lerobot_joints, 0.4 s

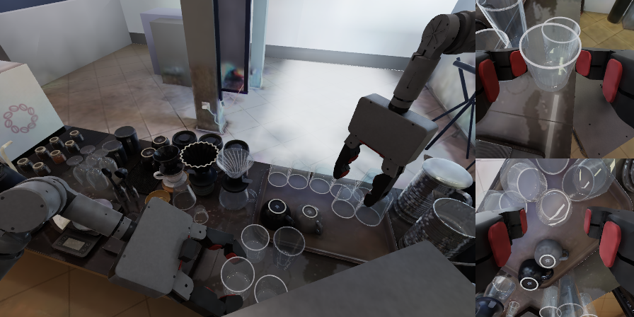R joints 49 64 79 76 -15 58 62, 473 -528 143, 1 -1 -100, -99 -16 -1, 106. L joints -124 -92 141 -97 -67 86 44, 332 -84 95, -34 -69 -64, -90 44 0, 59. Torso joints 577. Base. Head -18 42. Camera 133 -18 702, 70 -23 -68, -31 -95 0
{"right_j1.pos": 49.4, "right_j2.pos": 63.9, "right_j3.pos": 79.4, "right_j4.pos": 76.1, "right_j5.pos": -14.6, "right_j6.pos": 57.9, "right_j7.pos": 62.2, "right_grip.pos": 100, "left_j1.pos": -123.9, "left_j2.pos": -92.4, "left_j3.pos": 140.7, "left_j4.pos": -97.4, "left_j5.pos": -67.1, "left_j6.pos": 85.7, "left_j7.pos": 43.8, "left_grip.pos": 55, "t1.pos": 577.3, "forward.pos": 0.0, "left.pos": 0.0, "turn_left.pos": 0.0, "pan.pos": -17.9, "tilt.pos": 42.0}

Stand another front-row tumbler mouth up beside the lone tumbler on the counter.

{"right_j1.pos": 46.8, "right_j2.pos": 63.5, "right_j3.pos": 79.6, "right_j4.pos": 77.4, "right_j5.pos": -14.4, "right_j6.pos": 54.2, "right_j7.pos": 62.2, "right_grip.pos": 100, "left_j1.pos": -122.2, "left_j2.pos": -92.1, "left_j3.pos": 141.0, "left_j4.pos": -94.2, "left_j5.pos": -66.8, "left_j6.pos": 84.7, "left_j7.pos": 47.5, "left_grip.pos": 45, "t1.pos": 577.3, "forward.pos": 0.0, "left.pos": 0.0, "turn_left.pos": 0.0, "pan.pos": -17.9, "tilt.pos": 41.8}
